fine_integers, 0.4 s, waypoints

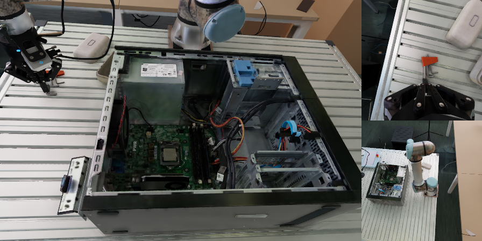R 281 -428 18, 0 0 -100, -22 98 0, 3. Camera 735 -123 484, -59 11 -80, 5 99 10
28094,-42801,1806,3413,-31213,33,300

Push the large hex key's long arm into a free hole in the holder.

27913,-43099,1782,3110,-31245,27,0
